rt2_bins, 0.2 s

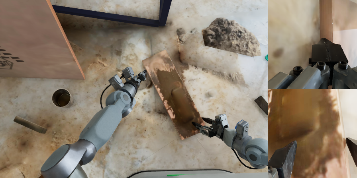R 252 -104 22, 47 54 -70, 36 -84 -40, 59. L 504 128 14, 63 -43 -65, 26 -66 70, 0. Camera 157 198 1125, 23 -1 -97, -4 -100 0

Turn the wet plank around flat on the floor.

0 128 126 134 128 128 123 108 128 130 132 128 128 129 255
